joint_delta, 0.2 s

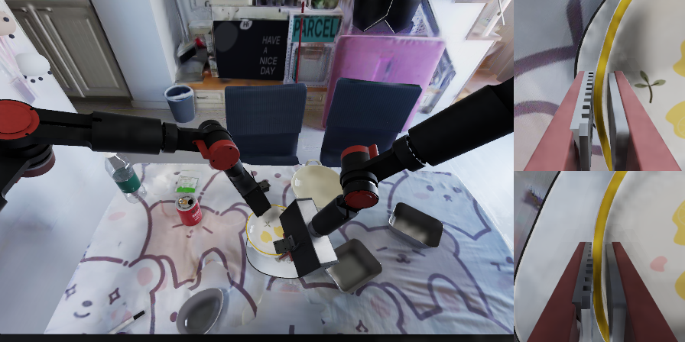R joints 20 105 -54 -91 123 16 -27, 352 -66 83, 7 33 -94, 95 25 16, 5. L joints -9 97 28 -69 -119 48 -6, 480 -10 85, 1 -34 -94, -86 -49 17, 7. Torso joints 522. Base. Head 0 49. Camera 108 0 671, 66 0 -75, 0 -100 0

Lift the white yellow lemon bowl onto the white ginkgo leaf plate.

R500508480488490474516495 L504512506502504491490494 B500500500
